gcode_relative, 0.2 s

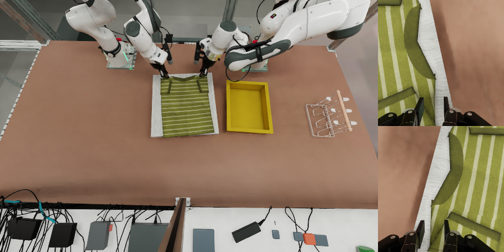R 227 -125 146, -8 27 -96, 96 29 0, 33. L 207 99 143, -7 -26 -96, -99 14 4, 33. Camera 839 25 936, -32 0 -95, -1 100 0

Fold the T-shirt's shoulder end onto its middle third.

T1 G91 G1 X0.5 Y0.8 Z-7.9 A0.0 B0.0 C0.0 S33.4
T2 G91 G1 X0.3 Y-0.5 Z-7.7 A0.1 B-0.3 C-0.1 S33.2
